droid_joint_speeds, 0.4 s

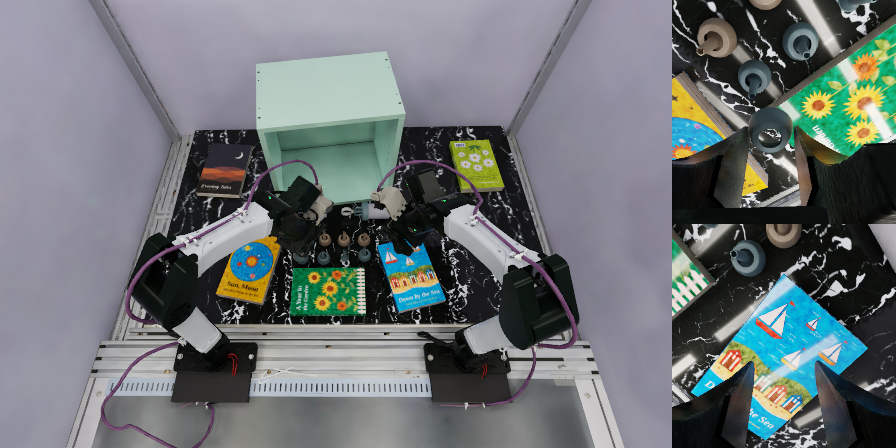R joints 21 84 58 -41 -17 -29, 273 -160 107, 25 41 -88, 81 -59 -5, 48. L joints -38 93 67 -46 2 -1, 254 106 96, 24 -21 -95, -60 -80 3, 36. Camera -170 -14 957, 51 3 -86, 1 -100 -2

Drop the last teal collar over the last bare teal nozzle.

[-0.15, -0.23, -0.15, -0.03, 0.10, 0.19, 0.44, -0.26, 0.36, 0.48, -0.17, -0.18, -0.49, 0.72]
